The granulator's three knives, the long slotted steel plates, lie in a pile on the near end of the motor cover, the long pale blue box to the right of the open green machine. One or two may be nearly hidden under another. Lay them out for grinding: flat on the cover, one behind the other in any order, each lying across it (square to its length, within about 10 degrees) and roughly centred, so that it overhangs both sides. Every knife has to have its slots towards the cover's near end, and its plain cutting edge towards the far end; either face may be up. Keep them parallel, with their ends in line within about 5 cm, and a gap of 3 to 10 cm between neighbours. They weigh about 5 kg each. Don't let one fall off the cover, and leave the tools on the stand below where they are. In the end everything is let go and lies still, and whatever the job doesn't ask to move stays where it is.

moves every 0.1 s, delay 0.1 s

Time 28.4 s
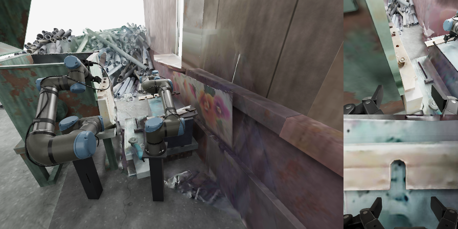C528 R459677687504599511597493525088 L355584532488558580599510507087

R513474443499497500500
R516482430498497499500
R516484431499497499500
R517488430499496499500
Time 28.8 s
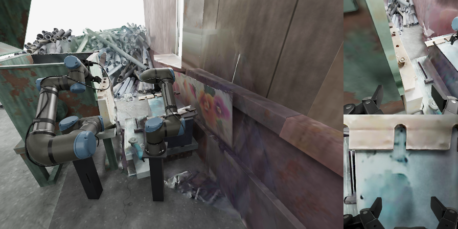C528 R464669664504599509595493529088 L355584532488558580599510507087

R516489429499496500500
R516492429498496499500
R516493429498496499500
R517495429498496499500
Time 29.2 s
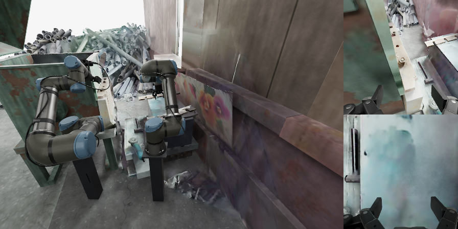C528 R470666638505600507594493534088 L355584532488558580599510507087

R516495429498496500500
R516496429498496499500
R516497429498496499500
R517498428498496499500
